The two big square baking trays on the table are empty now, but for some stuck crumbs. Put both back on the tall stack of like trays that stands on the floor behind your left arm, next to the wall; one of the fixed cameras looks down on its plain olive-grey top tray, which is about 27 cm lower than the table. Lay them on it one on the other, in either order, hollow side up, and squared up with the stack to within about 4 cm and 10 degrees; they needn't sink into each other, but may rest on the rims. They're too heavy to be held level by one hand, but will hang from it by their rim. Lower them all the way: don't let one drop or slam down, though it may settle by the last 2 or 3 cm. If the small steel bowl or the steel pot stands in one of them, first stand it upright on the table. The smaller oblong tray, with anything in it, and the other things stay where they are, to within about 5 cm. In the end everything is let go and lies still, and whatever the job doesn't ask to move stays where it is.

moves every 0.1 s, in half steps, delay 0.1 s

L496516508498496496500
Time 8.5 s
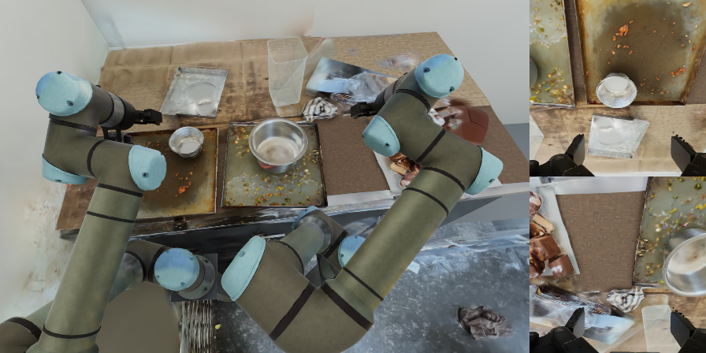C563 R575655382498588547400501494088 L408651373496586551400500491087

L491530515496490494500
L482566531489480489490
L477588542485474485490
L469622556479464477481
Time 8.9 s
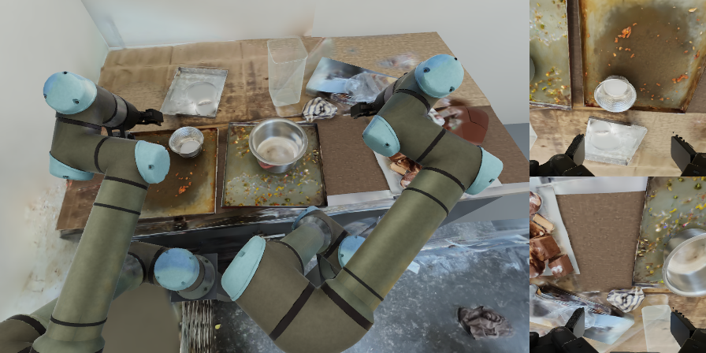C563 R575655382498588547400501494088 L406656375496588548401503486087

L466632562478460475489
L462644566476458473481
L462642566476458473489
L464642566476458473481
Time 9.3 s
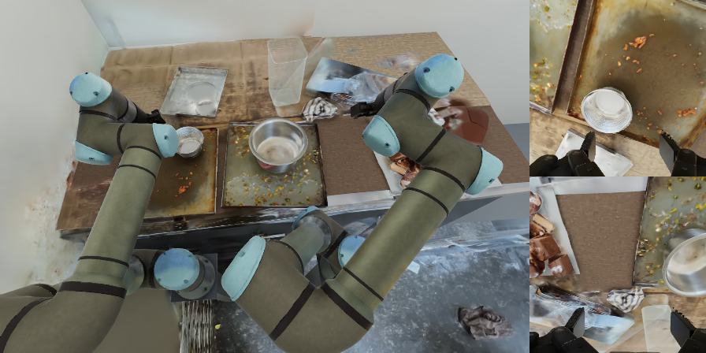C563 R575655382498588547400501494088 L399682387501594533410515459064

L466642566476456473489
L472642564476458473488
L476646560476458473500
L489632547485472483500
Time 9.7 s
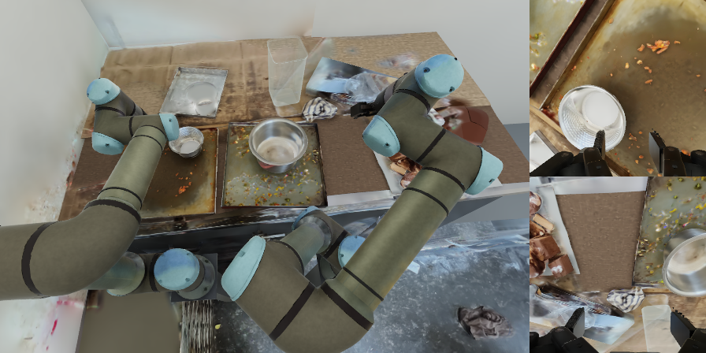C563 R575655382498588547400501494088 L394709399510598520428521434047

L496620536494486492500
L505584520
L505562512
L504526504
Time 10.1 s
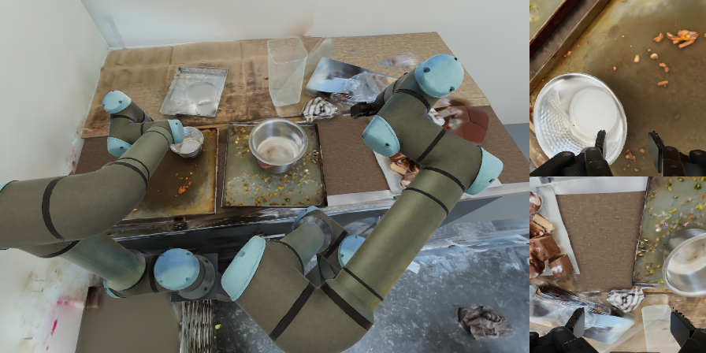C563 R575655382498588547400501494088 L393728405514598516436521426046

L502512502
hold
hold
L504518504
L508536507
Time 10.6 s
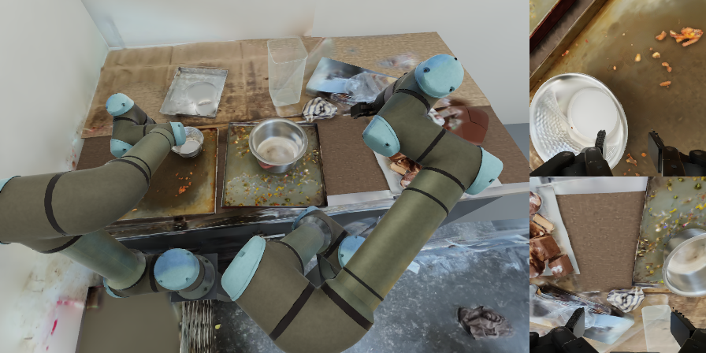C563 R575655382498588547400501494088 L393731405514598516436521426046

L513560511
L511570511
L509566509
L506552508
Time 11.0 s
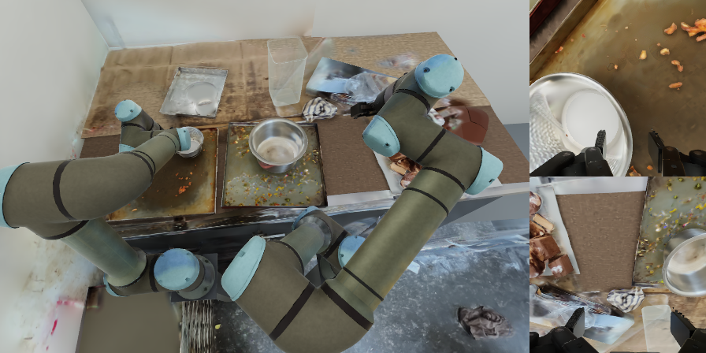C563 R575655382498588547400501494088 L395740407514598516436521426046

L504528504500500500460
L502512502500500500460
L500502500500500500460
L500500500500500500469
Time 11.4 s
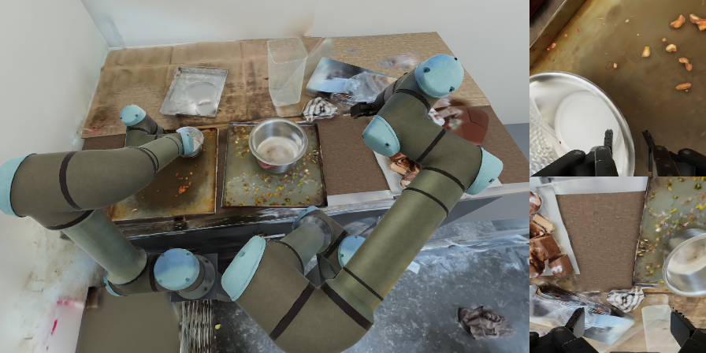C563 R575655382498588547400501494088 L396746408514598516436521426024

L500500500500500500484
L500500500498500500491
L500500500498500500491
L500500500500500500491
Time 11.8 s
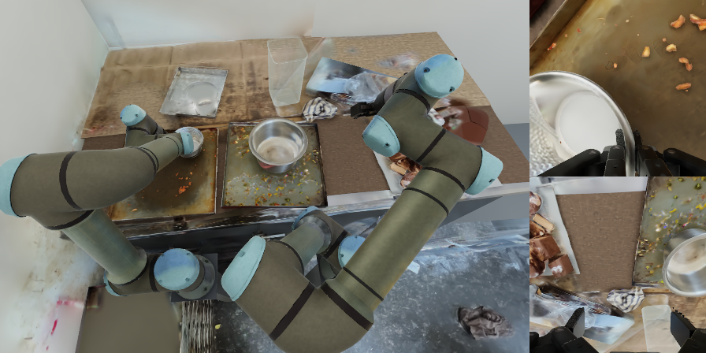C563 R575655382498588547400501494088 L396746408514598516436521426010

hold
hold
hold
hold
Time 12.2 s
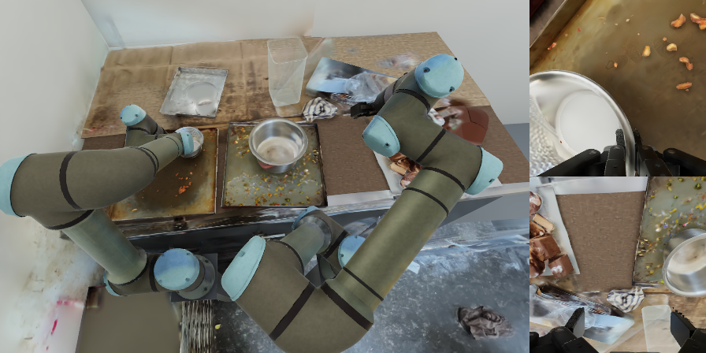C563 R575655382498588547400501494088 L396746408514598516436521426010

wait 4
L500486500
L500470500
L506440506
L511422513
L526426530
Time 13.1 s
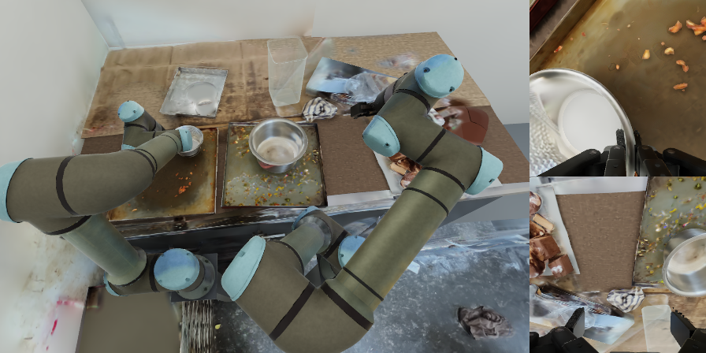C563 R575655382498588547400501494088 L396740408514598516436521426009

L537444544
L562470568
L577486583
L592498599
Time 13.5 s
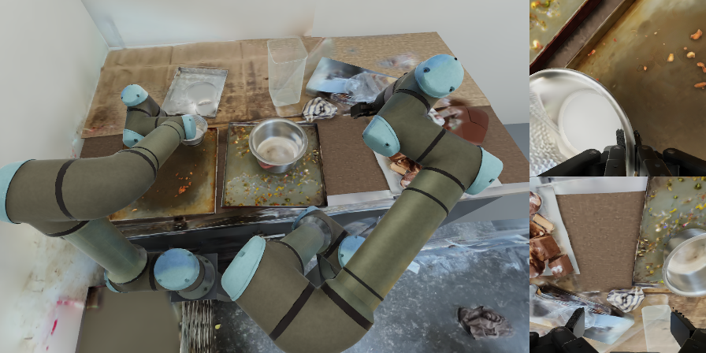C563 R575655382498588547400501494088 L405731417514598516436521426009

L597498604
L601498608
L603498610
L603498610
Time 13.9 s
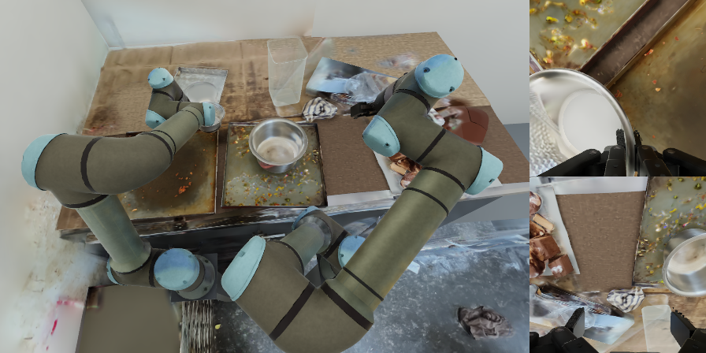C563 R575655382498588547400501494088 L422731436514598516436521426009

L601498610
L601500608
L599500606
L588508593
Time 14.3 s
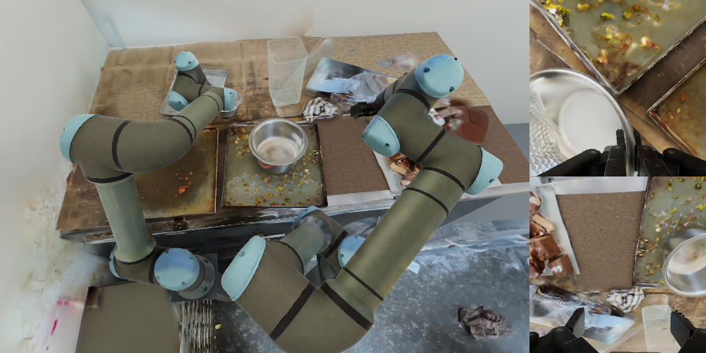C563 R575655382498588547400501494088 L441731456514598516436521426009

L575514582
L554538557
L541554542
L519568519
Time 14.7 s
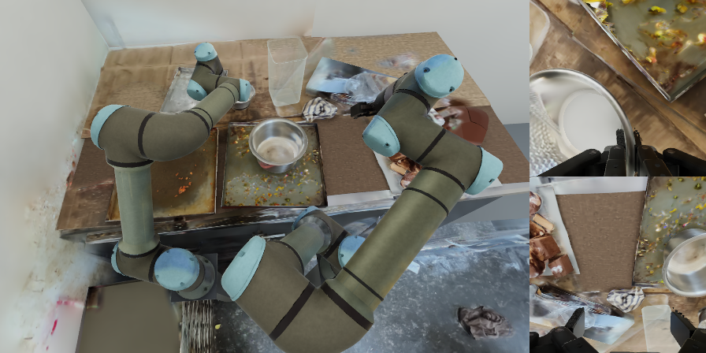C563 R575655382498588547400501494088 L454735470514598516436521426009

L511566511
L500552502
L500540502
L500518502
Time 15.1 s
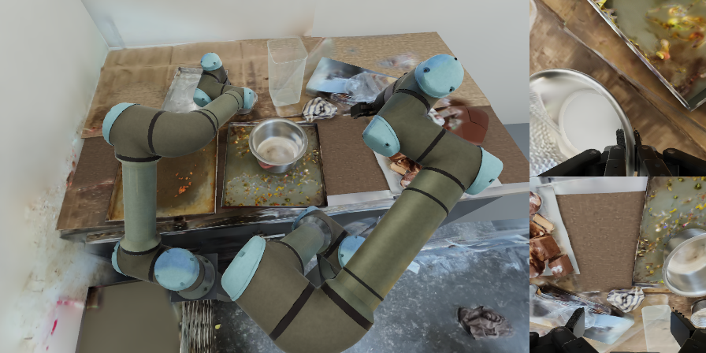C563 R575655382498588547400501494088 L455746472514598516436521426009

L500508500
L500504496
L498504496
L500504496
L500504498
L500504498
L500504498
L498502496498500500538
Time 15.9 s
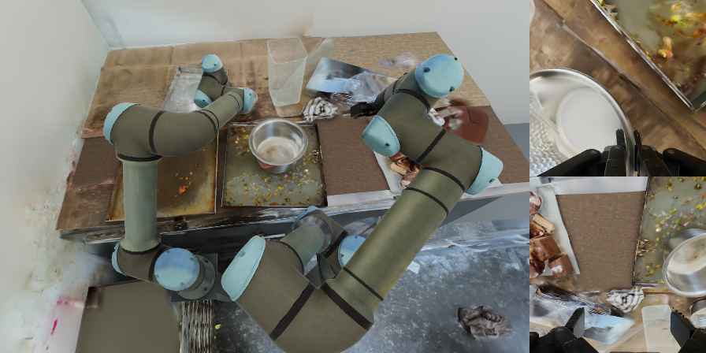C563 R575655382498588547400501494088 L456747472514598517436522426009

L498502496498500500538
L500502496498500500538
L500500500500500500527
L500500500500500500515
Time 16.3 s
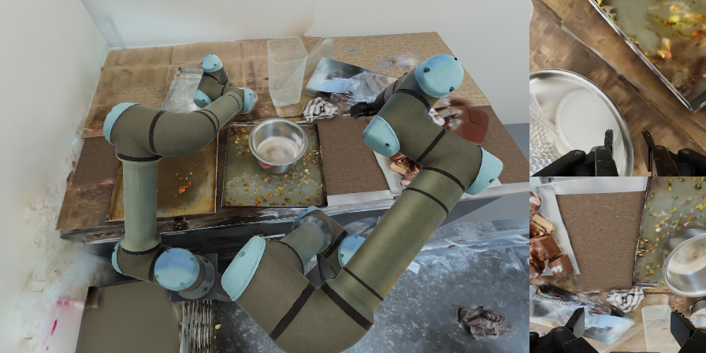C563 R575655382498588547400501494088 L455748472514598516436521426037

hold
hold
hold
L498484498
L496466494
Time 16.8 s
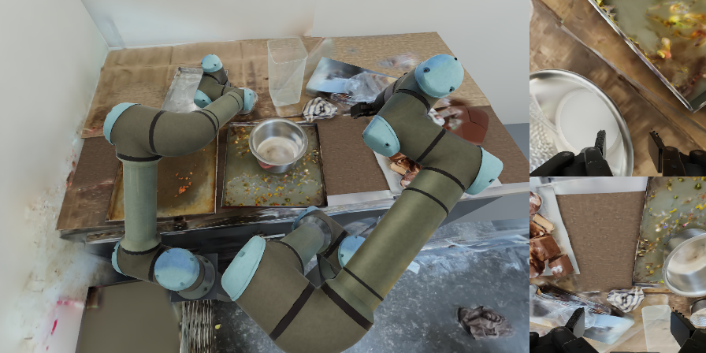C563 R575655382498588547400501494088 L455748472514598516436521426047

L489426489
L485396487
L486372475
L490366465
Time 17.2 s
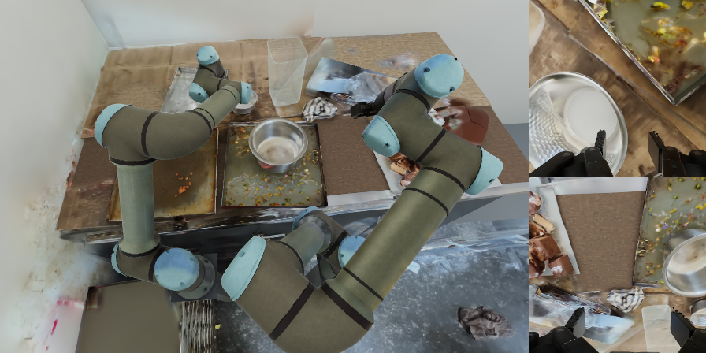C563 R575655382498588547400501494088 L454735469513598516436521426047

L502380442504500498500
L513400425504500496500
L530432402506500494507
L539450391508500494507
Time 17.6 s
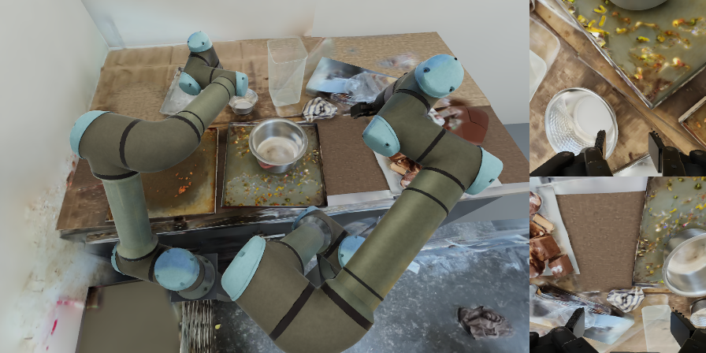C563 R575655382498588547400501494088 L454715458515597517436523426047

L552474371508500494511
L558482360508500494505
L561490354508500494508
L561490356508500494500
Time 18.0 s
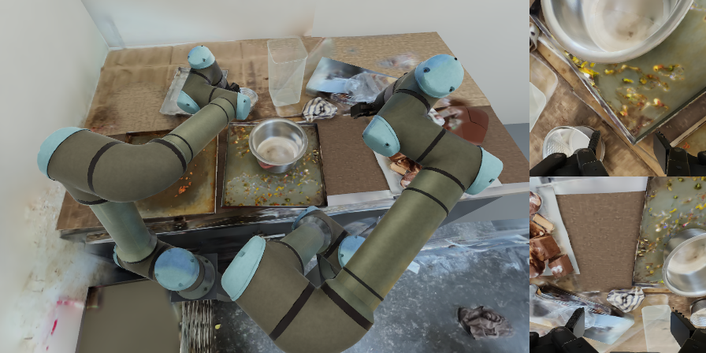C563 R575655382498588547400501494088 L463711434519596521437528427057

L561492356508500494506
L561492354508500494500
L561492356510500493500
L561490358510500493500
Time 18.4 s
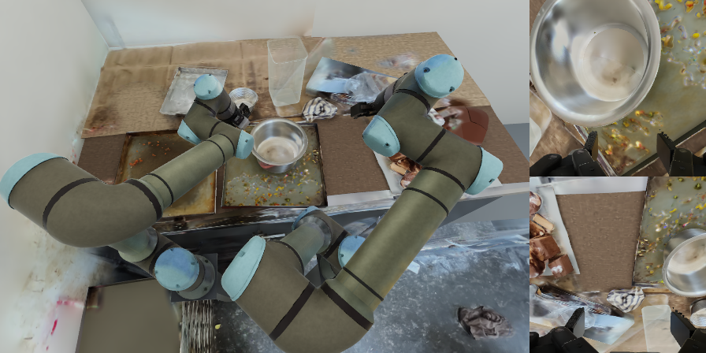C563 R575655382498588547400501494088 L474710408523594525438534429063

L555502378506500496500
L550512399
L541536443
L534550470
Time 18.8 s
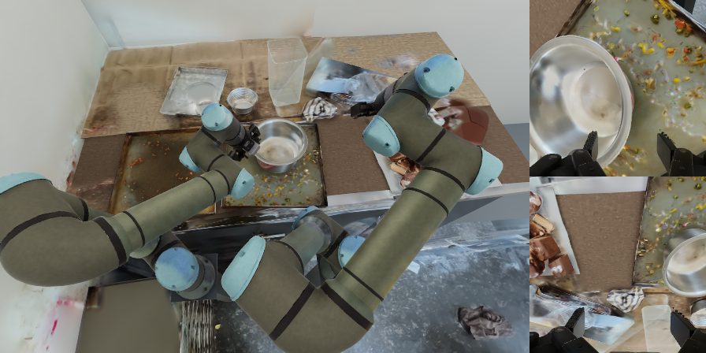C563 R575655382498588547400501494088 L483711388524593528439537430064

L522554499
L516544505
L506524508
L502510504
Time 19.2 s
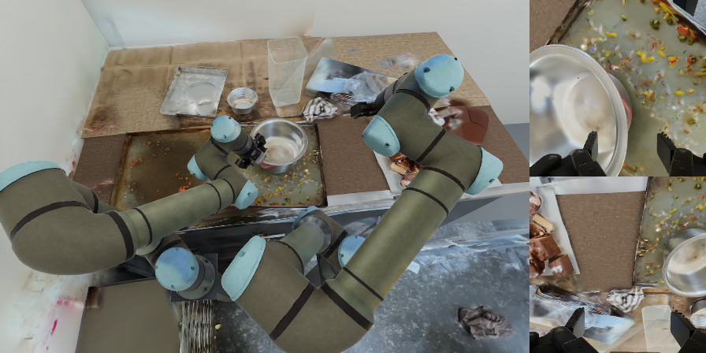C563 R575655382498588547400501494088 L488720385525593528439538430064

hold
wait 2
L505514510
L509530519
L516556525
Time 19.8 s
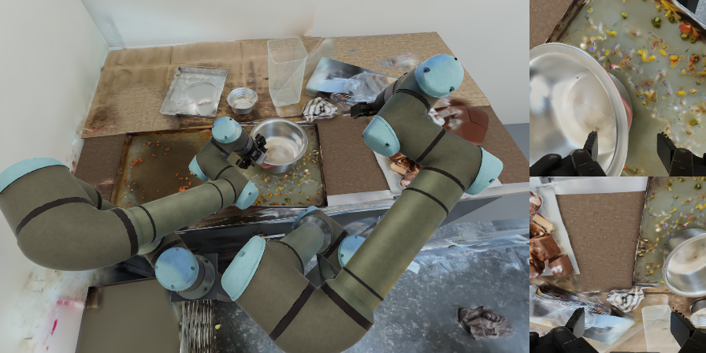C563 R575655382498588547400501494088 L489722386525593528439538430064

L520570525
L517566519
L513554513
L506526506500500500460
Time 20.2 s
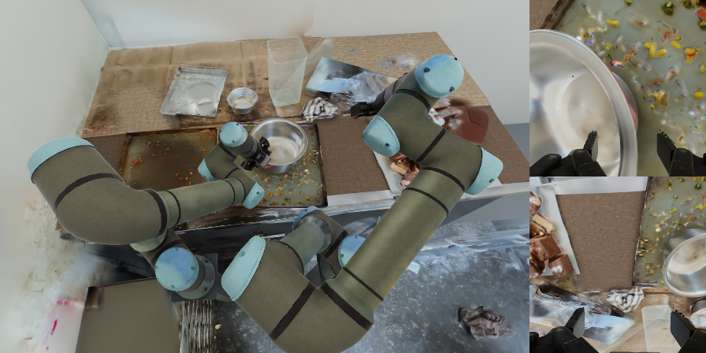C563 R575655382498588547400501494088 L492733390525593528439538430064

L502512502500500500460
L500500500500500500460
L500500500500500500460
L500500500500500500466
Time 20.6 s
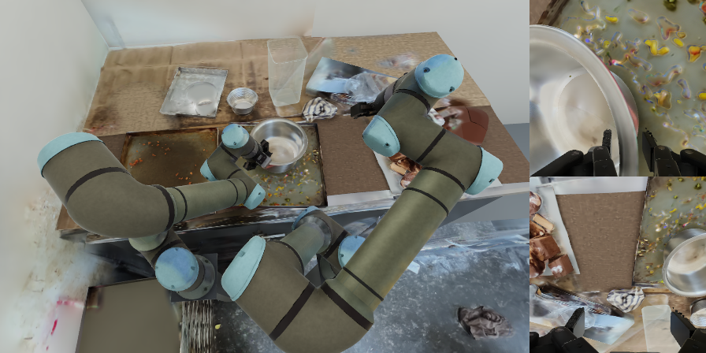C563 R575655382498588547400501494088 L493736391525593528439538430029

L500500500500500500477
L500500500500500500484
L500500500500500500484
L500500500500500500484
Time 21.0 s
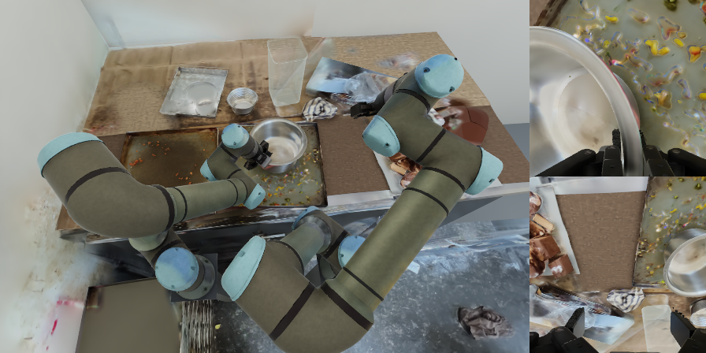C563 R575655382498588547400501494088 L493736391525593529439538430017

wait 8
L500486500
L500470500
L500434500
L502410502
L494390504
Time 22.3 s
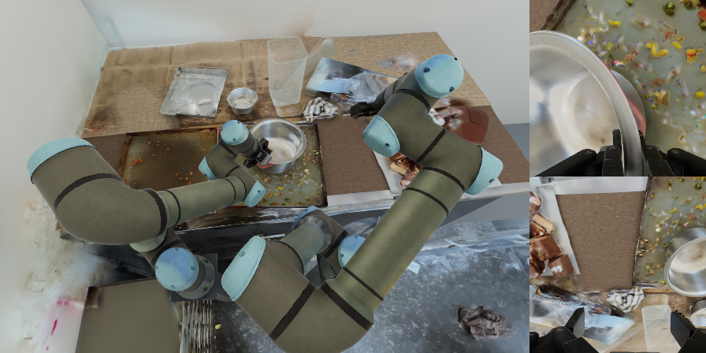C563 R575655382498588547400501494088 L492729391524593528439537430016

L485386509
L463406516
L451428521
L451460519
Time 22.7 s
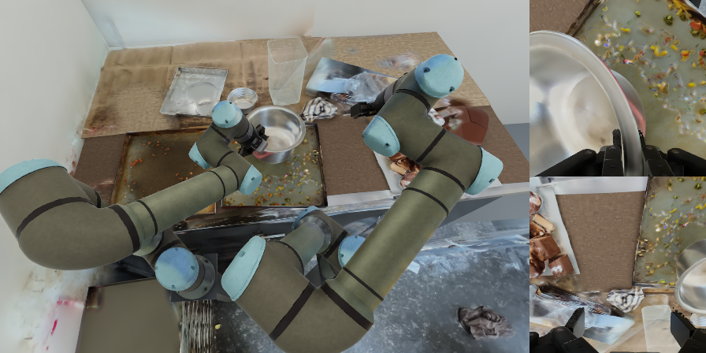C563 R575655382498588547400501494088 L488711392524593528439537430016

L463472516
L481488509
L492490506
L502492502
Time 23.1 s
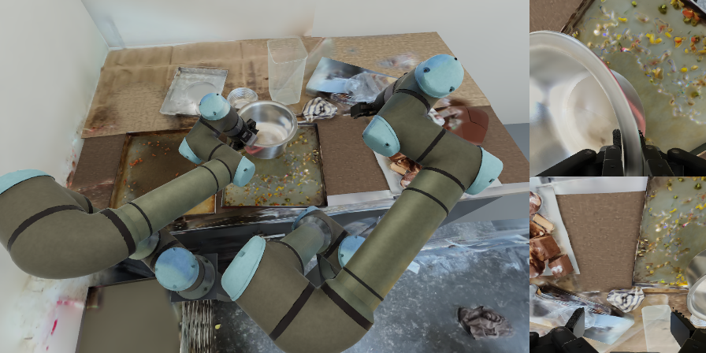C563 R575655382498588547400501494088 L481708394524593528439537430016

L502494502
L502494502
L502494502
L502494502
L502496502
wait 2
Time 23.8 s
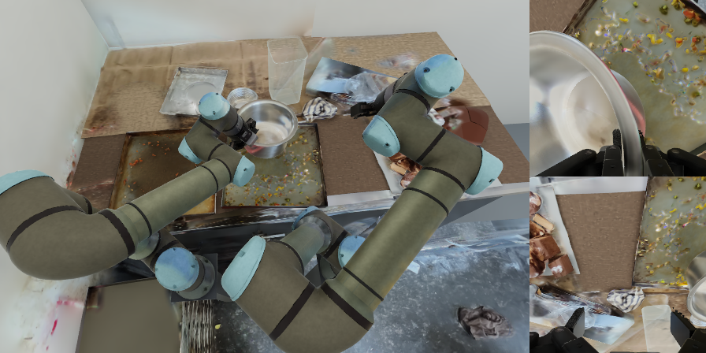C563 R575655382498588547400501494088 L482707395525593528439538430016

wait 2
L484500507500498500490
L469500512500496500490
L431502526500490500490
L410504536500486500490
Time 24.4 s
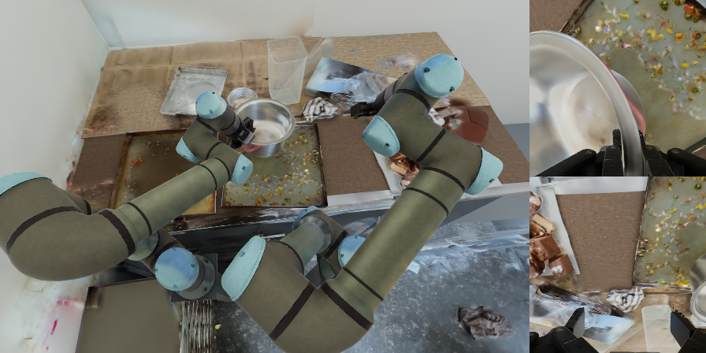C563 R575655382498588547400501494088 L478707396524593529441538429016

L377504548500480500490
L365504552500478500490
L353504557500476500490
L353506557500478500490
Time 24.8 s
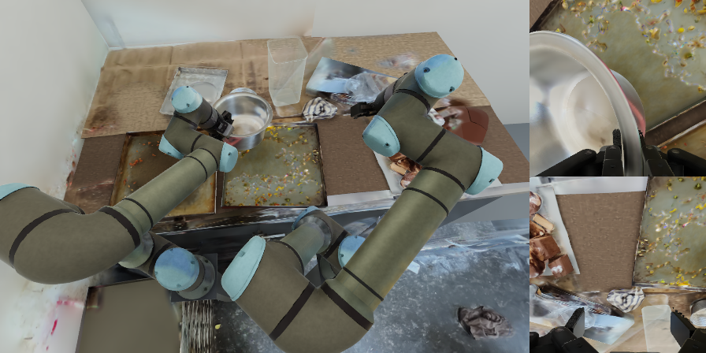C563 R575655382498588547400501494088 L456707405521592532450538422016

L353506557498478500490
L351506557498478502490
L353506557498478500490
L353506555500478500490
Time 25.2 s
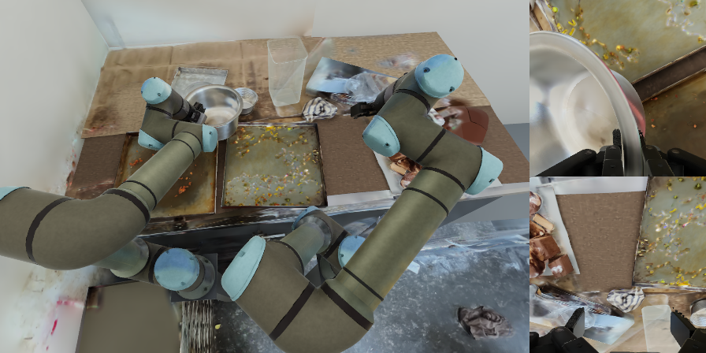C563 R575655382498588547400501494088 L433707414517593534460538417016

L353506555500476500490
L353506557500476500490
L351506557498478500490
L353508555498478500490
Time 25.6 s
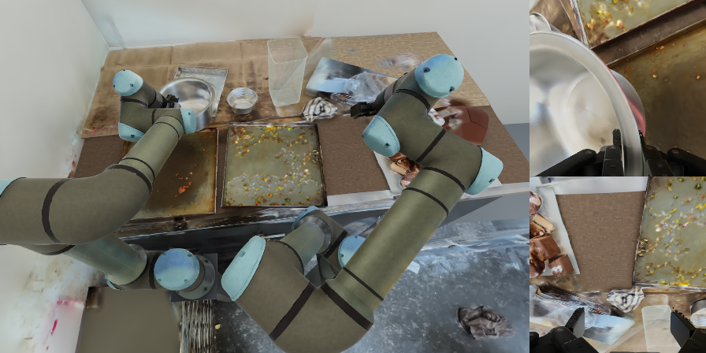C563 R575655382498588547400501494088 L403708426511592537474538411016

L353508555498478500490
L353508555500476500490
L351506555500478500490
L353508553500478500490
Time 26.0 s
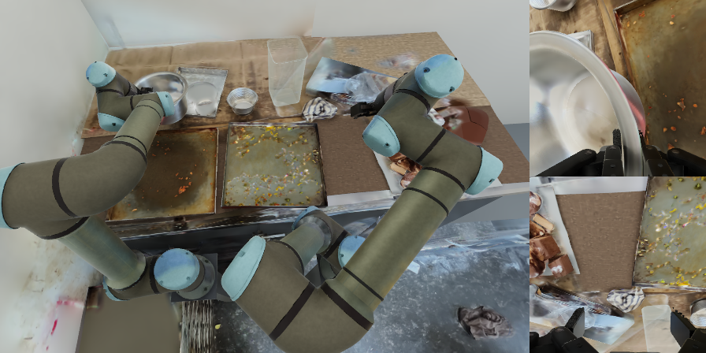C563 R575655382498588547400501494088 L376709437505592538487538409016

L353508553498478500490
L353508555498476500490
L355508555498478500490
L357508553500480500490
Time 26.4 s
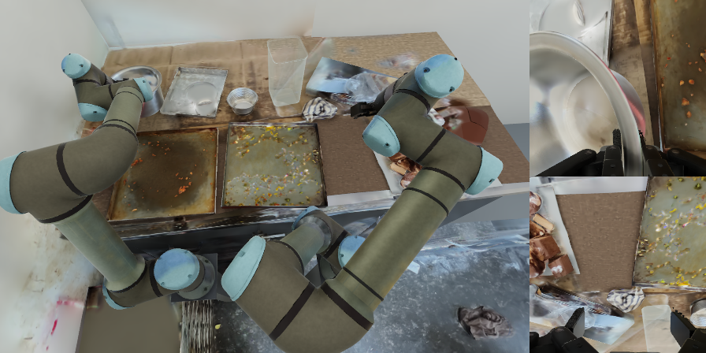C563 R575655382498588547400501494088 L349709447500592538500538407016

L382522539498488498490
L402534530
L441564512
L458580501
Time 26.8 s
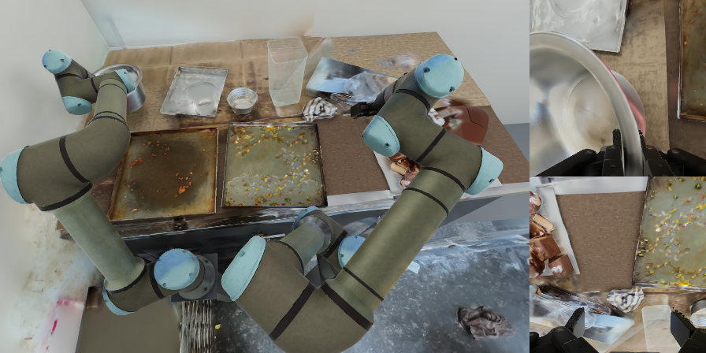C563 R575655382498588547400501494088 L328713454497593537507538408016

L485582489
L491570489
L501554488
L499548490
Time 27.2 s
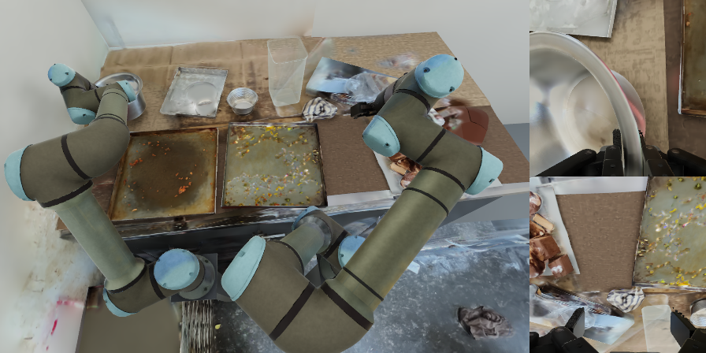C563 R575655382498588547400501494088 L325726454497593537507538408016

L501542490
L499544490
L501540490
L500538492
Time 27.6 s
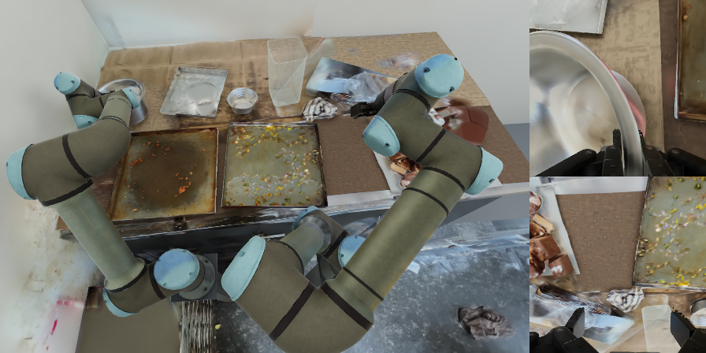C563 R575655382498588547400501494088 L325733452497593537507538408016

L500524494
L500520494
L502512494
L502512494
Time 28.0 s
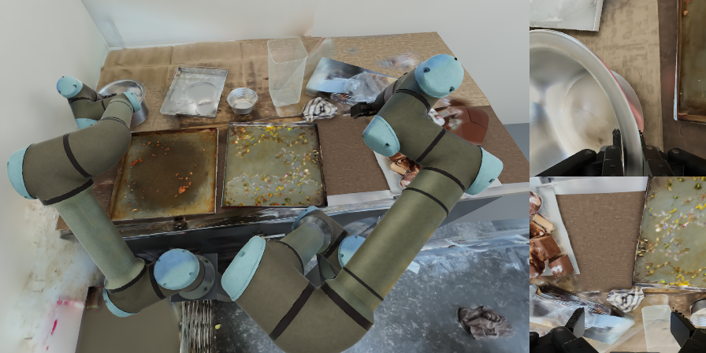C563 R575655382498588547400501494088 L324735452497592538507538408016

L502510494
L502510494
L502508496
L500506496
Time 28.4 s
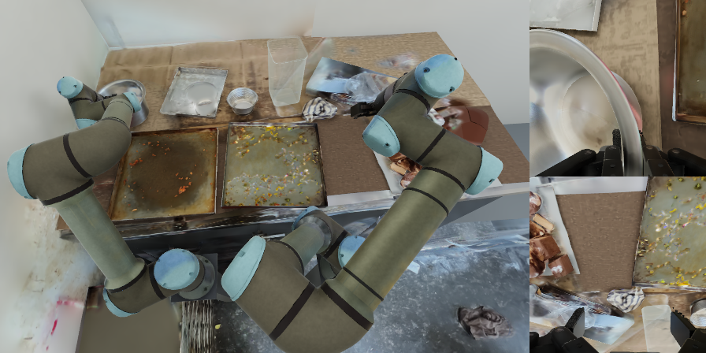C563 R575655382498588547400501494088 L325736452497593538507538408016

L500506496
L500506496500500500540
L500506496500500500540
L500506496500500500540
L500500500500500500539
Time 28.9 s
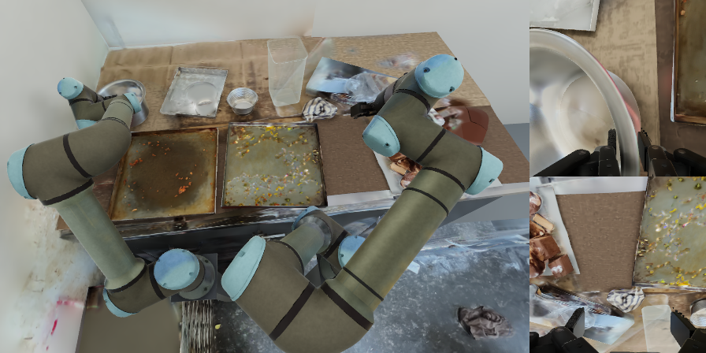C563 R575655382498588547400501494088 L325736451498593538507538408031

L500500500500500500527
L500500500500500500515
hold
hold
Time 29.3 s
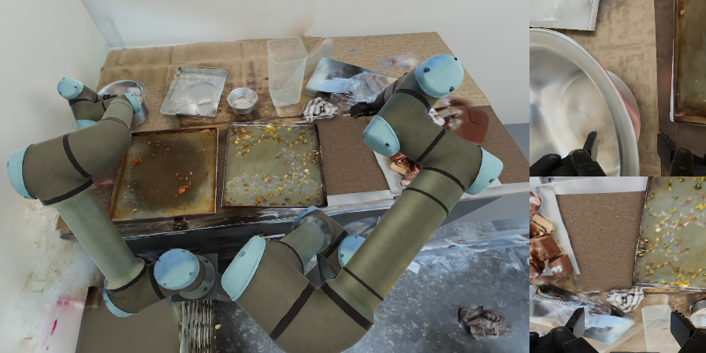C563 R575655382498588547400501494088 L325737451498593537507538408064

hold
L500484494
L501468488
L502432474
L504408464
L517398453498508502500
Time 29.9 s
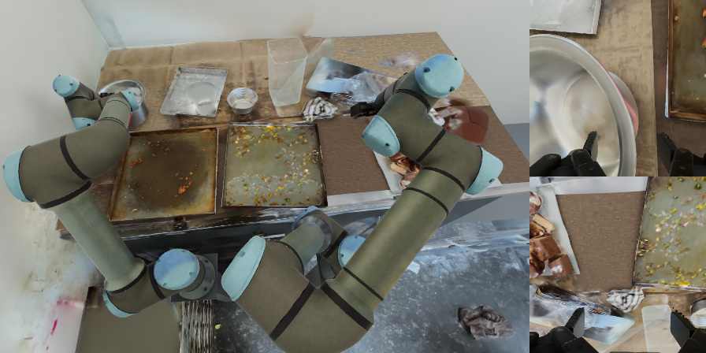C563 R575655382498588547400501494088 L325729448497593537507538408064

L531404448496518504500
L559432446494530506500
L579456447492536506500
L611490445490546507495
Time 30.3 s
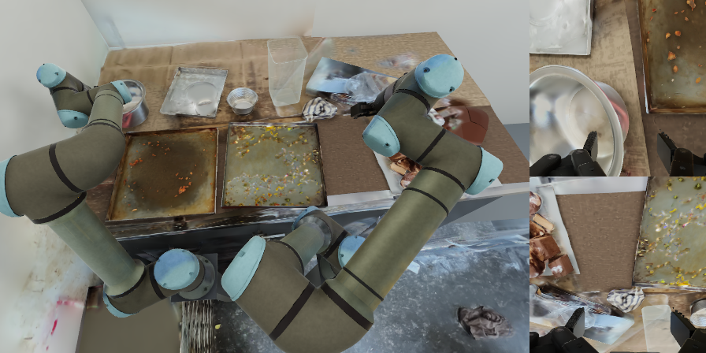C563 R575655382498588547400501494088 L331715439499594535494535407064

L627504442491552509495
L643518439489556509490
L643518439489558511494
L645520439489558511491
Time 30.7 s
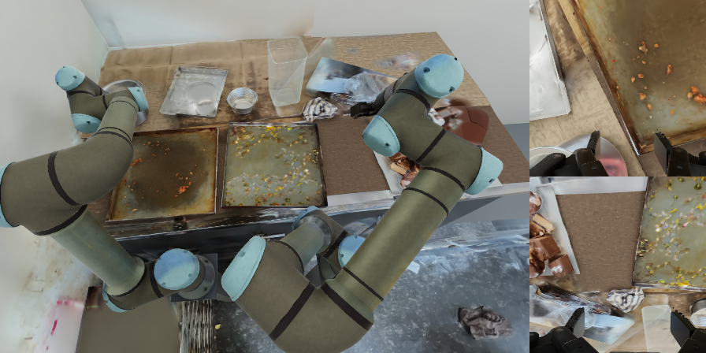C563 R575655382498588547400501494088 L354716429505596528462528412056

L643520439489558511495
L643520439489558511491
L642520437489558511494
L642520437489558511490
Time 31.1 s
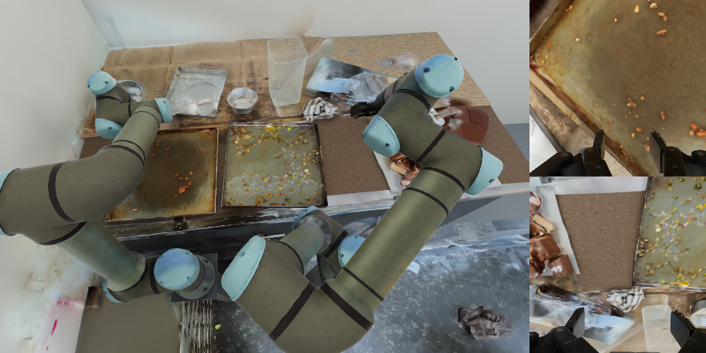C563 R575655382498588547400501494088 L380720418507598518431518430047

L642518437489558511494
L643518439489558511494
L642520437489558511500
L642522437487558511500
